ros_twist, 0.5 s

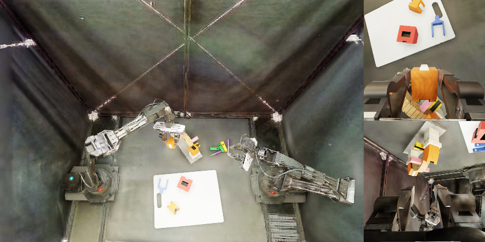R 116 -217 255, 35 74 -57, -91 42 0, 29. L 162 73 224, -43 -9 -90, 22 95 -21, 40. Camera -210 14 1247, 44 1 -90, 1 -100 0

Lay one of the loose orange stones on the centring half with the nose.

right_twist: {linear: {x: 0.000, y: 0.000, z: 0.000}, angular: {x: 0.00, y: 0.00, z: 0.00}}
right_gripper: {position: 0.030}
left_twist: {linear: {x: 0.106, y: -0.066, z: -0.015}, angular: {x: 0.16, y: 0.15, z: 0.66}}
left_gripper: {position: 0.000}
